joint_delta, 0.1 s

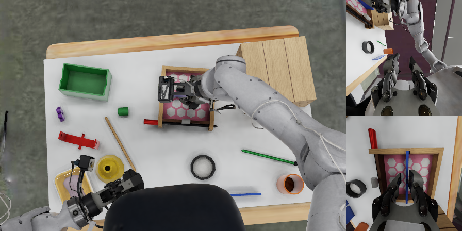R joints -27 -66 5 -59 -44 -38 34, 460 -59 60, 5 45 -89, 99 -13 -1, 19. L joints 61 -28 2 -105 -25 -46 7, 225 77 218, 42 -91 0, 0 0 100, 25. Camera 186 -9 1345, 17 -1 -99, -8 -100 0

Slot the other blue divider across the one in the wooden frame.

R515571516365549528574501 L500500500500500500500499
